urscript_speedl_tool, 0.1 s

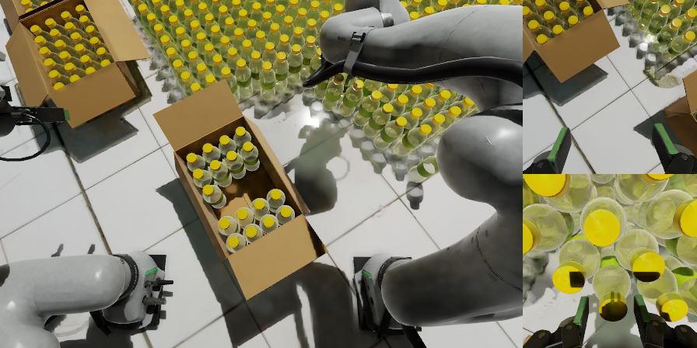R 213 761 539, -1 100 -3, 95 0 -32, 54. L -488 527 295, 0 88 48, 100 0 0, 91. Camera 929, -4 96 28, 100 4 0

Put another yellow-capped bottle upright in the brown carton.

speedl(in_tool([0.000, 0.000, 0.000, 0.00, 0.00, 0.00]), a=5) # right
rq_move(215) # right
speedl(in_tool([0.000, 0.000, 0.000, 0.00, 0.00, 0.00]), a=5) # left
rq_move(0) # left
